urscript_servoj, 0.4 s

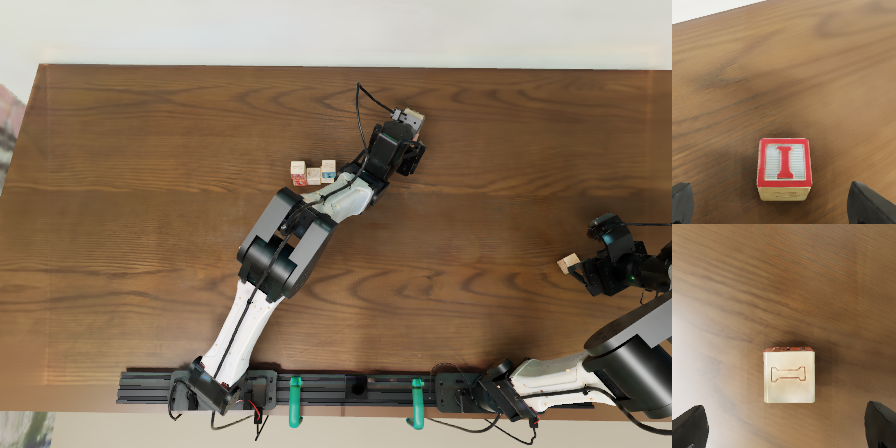R joints -53 99 63 -50 -24 -78, 241 -457 73, 35 19 -92, 44 -90 -1, 70. L joints -37 138 93 13 -6 -4, 528 -108 56, 75 -41 -52, -48 -88 -1, 69. Camera 27 37 896, 33 1 -94, 1 -100 0
servoj([-0.9197, 1.7250, 1.0931, -0.8697, -0.4211, -1.3635]) # right
rq_move(60) # right
servoj([-0.6409, 2.4018, 1.6194, 0.2238, -0.1018, -0.0658]) # left
rq_move(63) # left

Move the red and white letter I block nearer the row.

servoj([-0.6451, 2.4748, 1.7021, 0.2171, -0.1062, -0.0697]) # left
rq_move(60) # left
